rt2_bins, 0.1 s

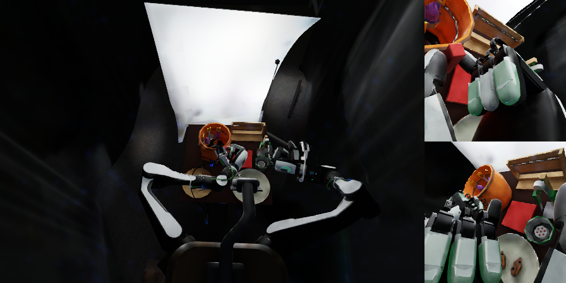R 424 -254 248, 77 2 -64, 15 -98 14, 71, tips 43 120 71, 46 24 77, 22 76 6, 35 73 -11, 48 73 -25. L 455 -9 158, 63 43 -65, 51 -85 -7, 14, tips 32 -90 71, 31 -49 73, 20 -73 13, 36 -71 1, 49 -73 -16. Camera -149 27 1256, 51 2 -86, 2 -100 -2

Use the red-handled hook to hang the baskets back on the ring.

0 128 128 128 128 128 128 51 128 128 128 128 128 128 128 128 128 128 128 128 128 128 128 128 127 127 126 127 127 255 128 128 128 128 128 128 128 128 128 128 128 128 128 128 128
